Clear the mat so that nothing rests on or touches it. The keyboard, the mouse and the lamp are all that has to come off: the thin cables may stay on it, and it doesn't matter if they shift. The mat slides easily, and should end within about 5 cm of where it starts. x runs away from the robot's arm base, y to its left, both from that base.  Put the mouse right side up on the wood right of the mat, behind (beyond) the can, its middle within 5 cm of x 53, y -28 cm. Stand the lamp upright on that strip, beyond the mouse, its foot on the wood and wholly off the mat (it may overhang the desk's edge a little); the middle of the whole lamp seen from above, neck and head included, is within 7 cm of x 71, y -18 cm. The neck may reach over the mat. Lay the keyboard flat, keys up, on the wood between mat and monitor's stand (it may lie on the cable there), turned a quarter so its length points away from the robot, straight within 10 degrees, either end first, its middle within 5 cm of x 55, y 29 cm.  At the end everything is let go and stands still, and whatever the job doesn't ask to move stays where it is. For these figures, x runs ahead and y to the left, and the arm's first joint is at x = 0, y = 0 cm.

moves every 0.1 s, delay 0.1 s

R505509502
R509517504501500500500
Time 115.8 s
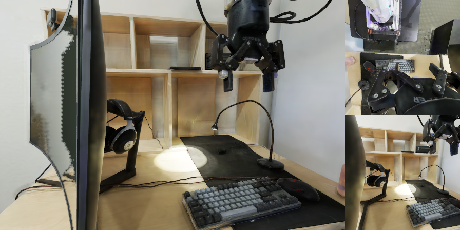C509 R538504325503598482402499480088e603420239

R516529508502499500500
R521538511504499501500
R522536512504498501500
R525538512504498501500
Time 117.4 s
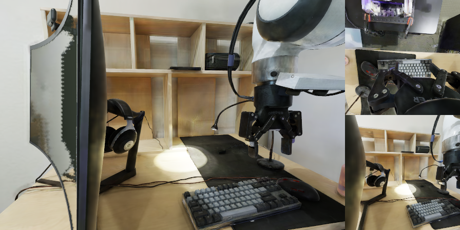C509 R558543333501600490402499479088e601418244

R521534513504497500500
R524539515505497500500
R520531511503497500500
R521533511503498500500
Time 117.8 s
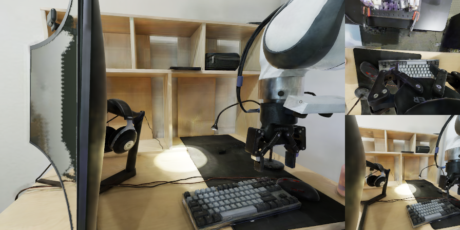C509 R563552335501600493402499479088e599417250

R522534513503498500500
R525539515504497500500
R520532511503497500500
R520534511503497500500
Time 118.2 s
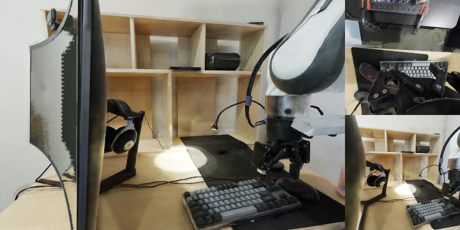C509 R569562338500600496402499478088e597417259

R520534512503497500500
R521535513503498500500
R518530510503498500500
R516527510502498500500
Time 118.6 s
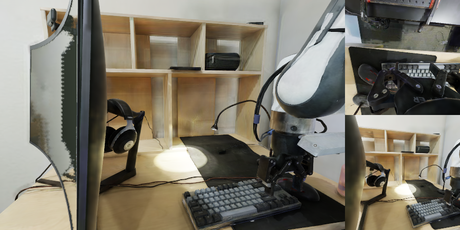C509 R574571340500600498403500478088e595417270

R514523509502497500500
R512520509502497500500
R511517509503498501500
R510514509502498501500
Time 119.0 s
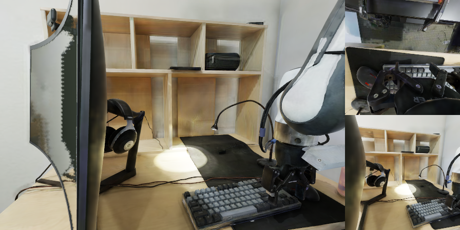C509 R577578341500600499403500477088e595419279

R508511508
R508510508
R507509509502498500500
R507509510503498500500
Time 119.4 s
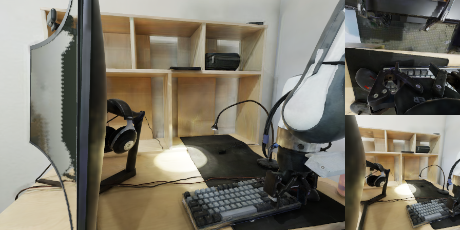C509 R579581341500600499403499477088e595420284

R507508509503498500500
R505506508
R504504507
R503502507
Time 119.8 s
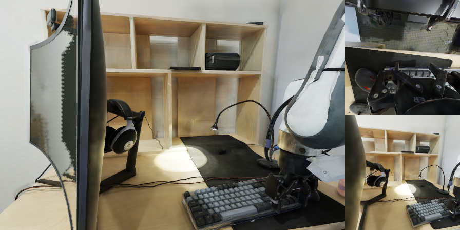C509 R580583342500600500403500476088e595421287

R502500507
R502500507
R502500507
R502500507
R502500507
R502500507
R502500506
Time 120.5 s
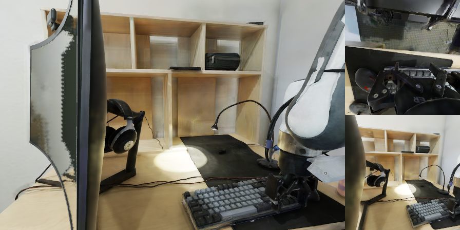C509 R580583342500600501403500475088e595421287

R502500504
R501500502
hold
hold
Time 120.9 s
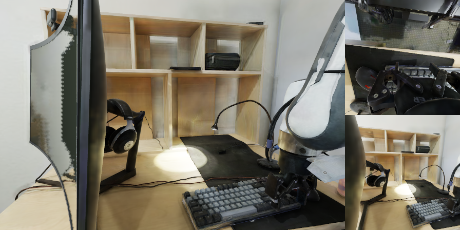C509 R581583343500600502403500475088e595422288

hold
R500509501
R500516501
R500516500
R499519500
R497518500
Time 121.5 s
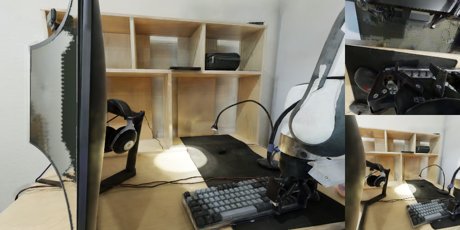C509 R582586344500600502403500475088e595423292

R496517501
R496515500
R496513500
R496509500
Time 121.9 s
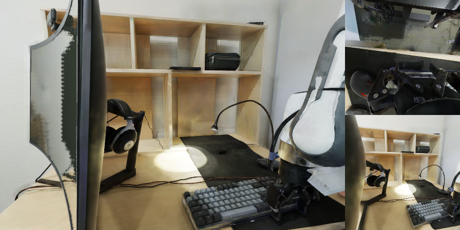C509 R582591344499600502403500475088e594426298

R496509500
R496509501
R496509500
R496507500
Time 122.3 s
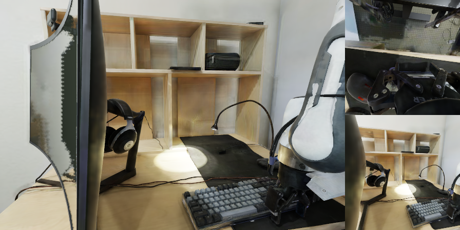C509 R582593344499600502403500475088e593428301

R496504500
R497502500
R497500500
R497499500
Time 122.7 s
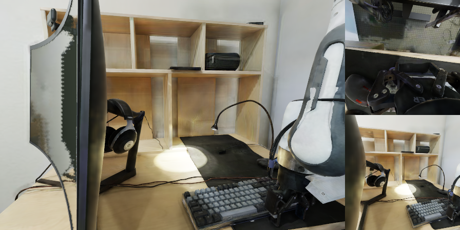C509 R582595344499600501403500475088e593429303

R497499500
R496499500
R497499500
R497499500
R497499499
R497500499
R497500499
R497500499
R496499502
R495499504
R495499507
R495500509
R495500510
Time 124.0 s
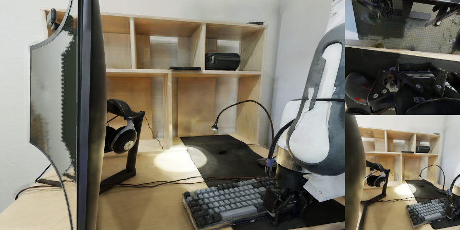C509 R581595345499600502403500475088e593429303

R495500511
R494499511
R494498512
R493497516499499500500
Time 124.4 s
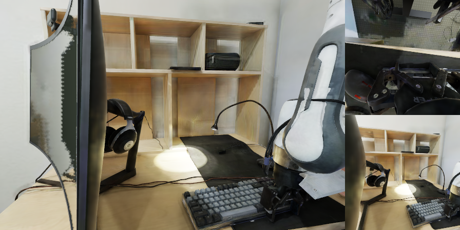C509 R581595347499600503403500475088e592429304

R492497521500498500500
R492496526502495501500
R492496532504493501500
R491497538505490502500
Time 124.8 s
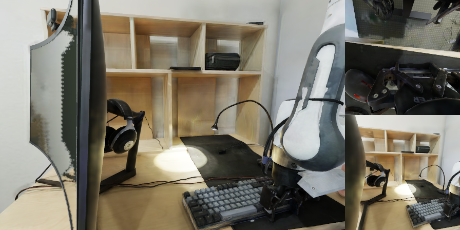C509 R581595348500600501404500474088e593430304

R491497541505488502500
R490498544505486502500
R489498546504485502500
R486498548503483502500
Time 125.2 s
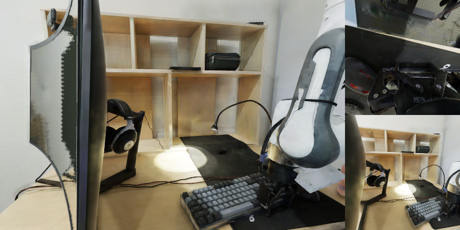C509 R580595354499600504407500464088e594431306

R484498550502482502500
R482498552503480502500
R479498552503480502500
R477498551505480503500
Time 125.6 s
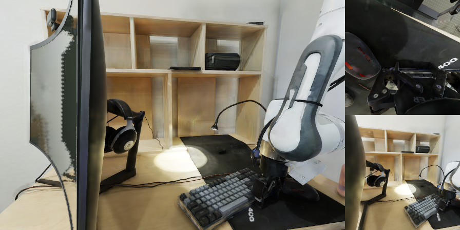C509 R579595364497600505414500450088e596433310

R475499550506480504500
R472498548506480506500
R470498547507480507500
R468497547507480507500
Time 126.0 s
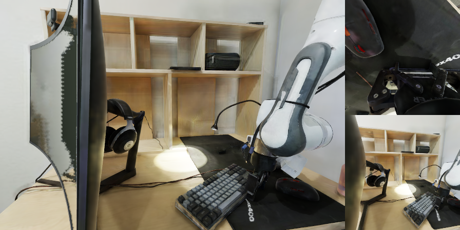C509 R575596374493599508424500435089e599437315

R466497546507480507500
R463497544507481508500
R460497543506481508500
R458497541506482509500
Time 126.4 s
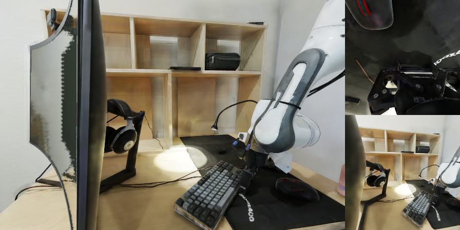C509 R569595384486598511437500422089e604441319

R457497540505482509500
R455497538505482509500
R453497537504483509500
R451497535504483509500
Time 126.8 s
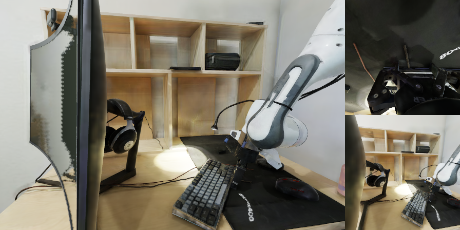C509 R562595392479597513451500413089e610445322

R500500500500500500500
R500500500500500500500
R510500493
R509500492
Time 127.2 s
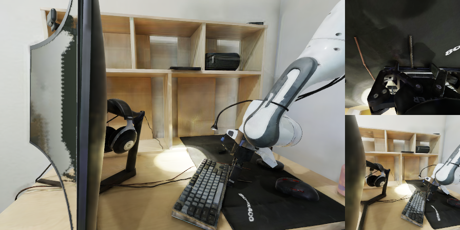C509 R560595394476596513455501411089e612448324

R507500494e499496497
R502500498500500499500e499499499
R499500500e500500500
Re500500500
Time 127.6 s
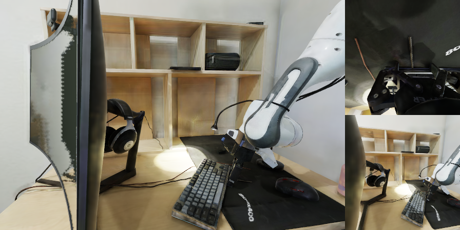C509 R560595394476596513454501411089e612448324

hold
hold
hold
hold
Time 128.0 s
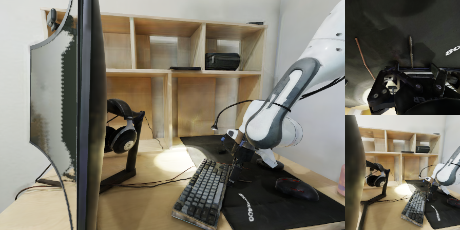C509 R560595394477596514454501411089e612448324

R499499500499499501500
R498498500499499502500
R496498502
R493498503
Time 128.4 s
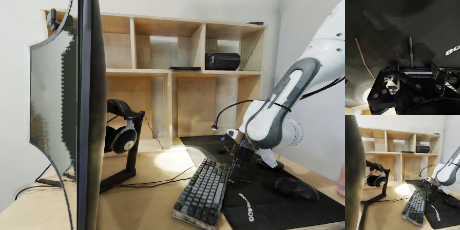C509 R560595394476596513454501411089e612448324

R490498504
R488498506
R485498507
R483497508
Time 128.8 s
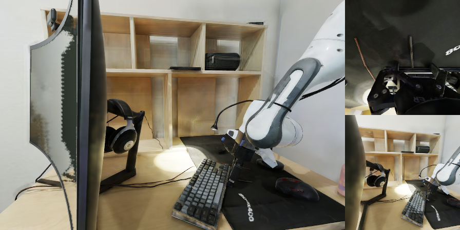C509 R560595394476596513454500411089e613448324

R480497510
R478497511501498502500
R475497513501497503500
R472497515502496504500
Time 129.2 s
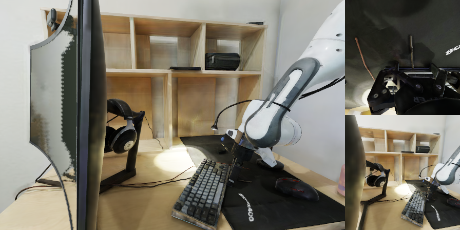C509 R560595394477596512455500411089e613448324

R469497516502494505500
R467497517502494506500
R465497517502493506500
R464497516502493507500
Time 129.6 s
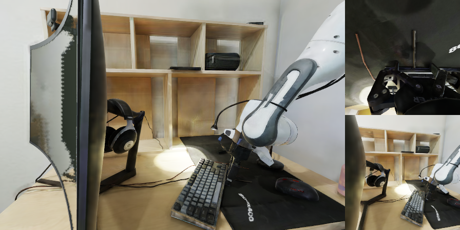C509 R557595396475596512458500409089e613450325

R464497515502493507500
R463497514502492507500
R463497514502492507500
R462497514502491507500
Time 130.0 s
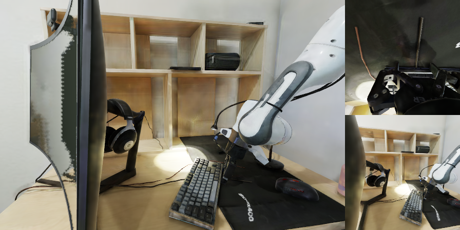C509 R553595399472595511464501407089e614452327

R461497513501491507500
R461497512501491507500
R461497511501491507500
R461497510501491508500
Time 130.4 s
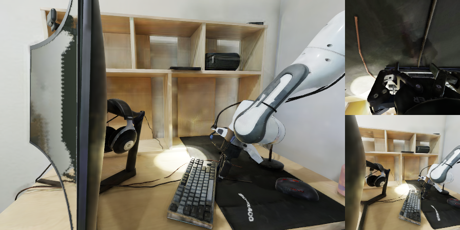C509 R548595402469594510470500405089e616456329

R461497509501490508500
R460497508501490508500
R460497507501490507500
R460497506501490507500
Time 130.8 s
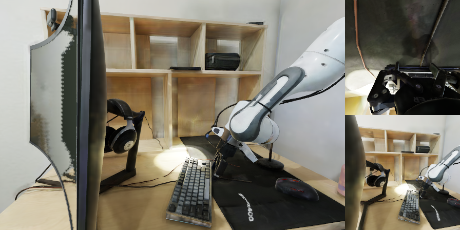C509 R543595404465593509477500403089e617459331

R460497505501489507500
R459497504500489508500
R459497503500489507500
R460498502500489506500
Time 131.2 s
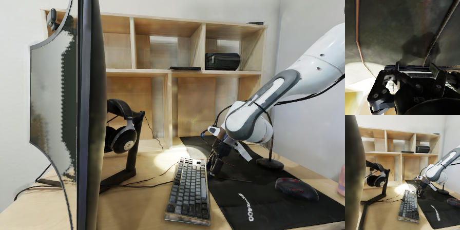C509 R538595407462592507484501401089e618463333

R459498500500489505500
R459498499499488505500
R458498498499488504500
R457498497499488504500
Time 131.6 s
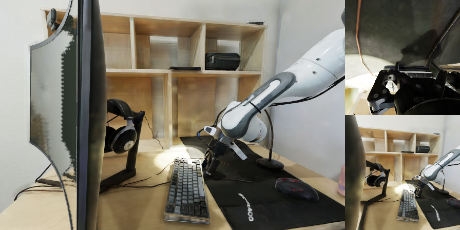C509 R534595408459591504490500400089e618467334

R456498496500488503500
R456498495500487503500
R456498494499487503500
R456498493499487503500
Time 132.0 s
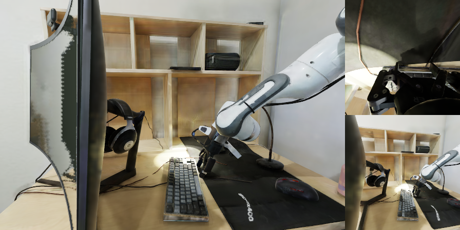C509 R529595410459591502498501400089e616470336

R456497493499487503500
R457498493499487503500
R462498493499490503500
R500500500500500500500
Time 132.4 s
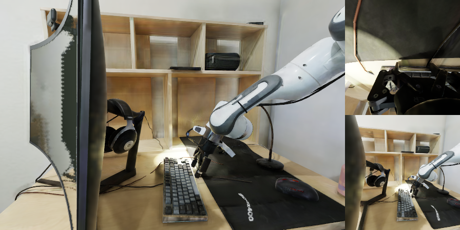C509 R523595410459591498505500400089e614472337

R500500500
hold
hold
Re500499500
R500500500e500500500
Re500500500
Re500500500
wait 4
R501497500500500502500
R501494500500500504500
R498494500500500504500
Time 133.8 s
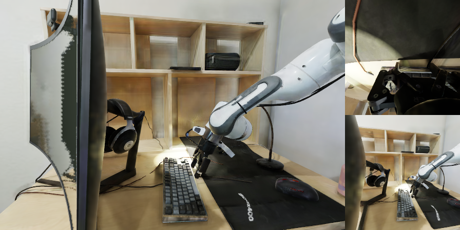C509 R523596410459591498505500400089e614473337

R494494499500500504500
R490495498500499503500
R486495498
R484495498
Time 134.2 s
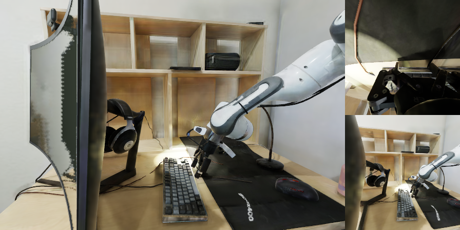C509 R524596410458591498504499400089e615474337

R482495498
R480495498
R477495498
R474495497
R472495495500497502500
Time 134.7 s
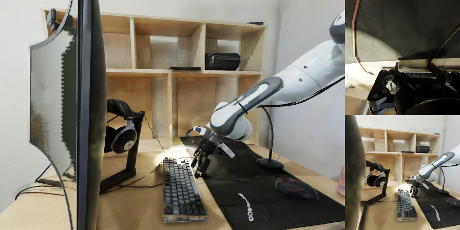C509 R523596410458591498504500400089e615474338

R468495494500495502500
R464495493500494502500
R460495493500493503500
R458495492499492503500
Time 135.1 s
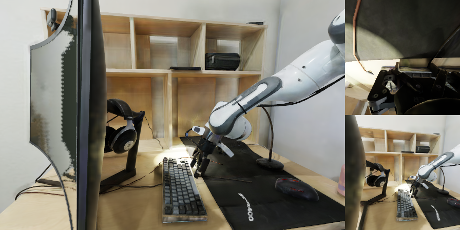C509 R522596410459591497506500400089e614474338

R462495492499493503500
R500500500500500500500
R500500500
hold
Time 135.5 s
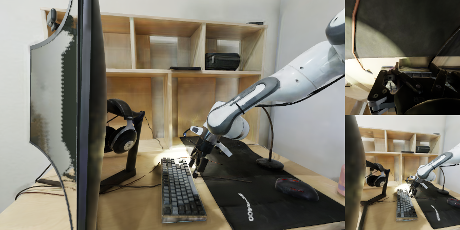C509 R521596410459591497507500400089e613475338

hold
Re500499500
Re500500500
Re500500500
Re500500500
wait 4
R506492497
R511484493
R523471485500502500500
R532459475500504500500
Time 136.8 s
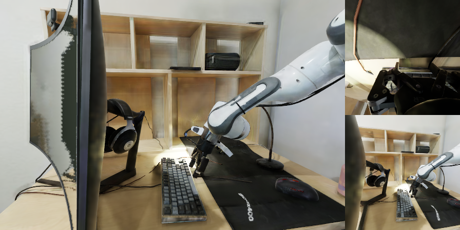C509 R522595410459591497506500400089e615474337

R543449464500507499500
R551444456501510499500
R540457460501508498500
R542459455500509498500
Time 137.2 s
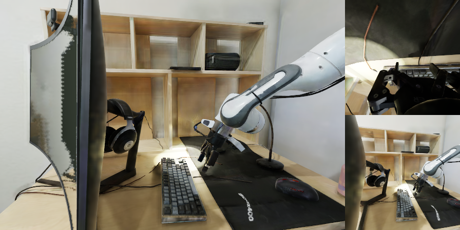C509 R533585406457591500499500400089e624464331

R543459452500510498500
R547454448500512498500
R555451446500513498500
R544464455500510497500
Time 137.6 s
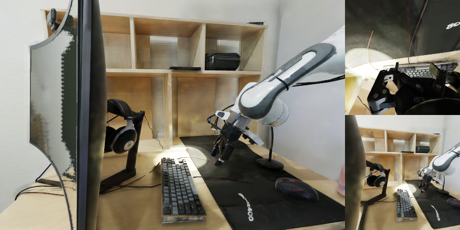C509 R544574396457590504489499401089e633452319

R548468458500511496500
R550469460500512497500
R551470469500512498500
R554474476500512498500
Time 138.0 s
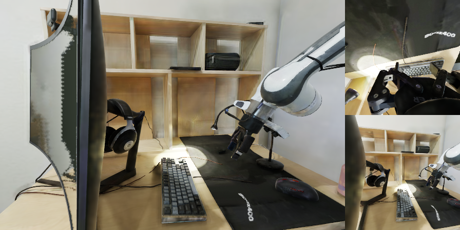C509 R558563388457590509478499402089e639441303

R552481481500511498500
R535489484499507498500
R532491490499505499491
R532492495499505499491
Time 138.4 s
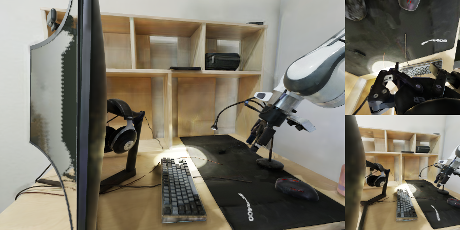C509 R573556386458590516466501406087e644436289

R538491500499505500495
R530494499498503500500
R531494503498503500495
R530493509499503501495
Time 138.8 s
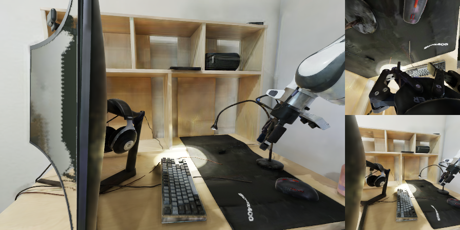C509 R584554388460589519459501409079e647435284

R533491514499503502495
R525493511499502502500
R527494512499502503495
R529495514500502504495
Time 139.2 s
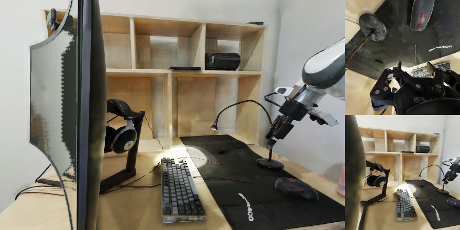C509 R594552392461589522454502411074e649436282

R533494517500503504500
R525495512500502504500
R526494513499502504495
R527493514500502504495
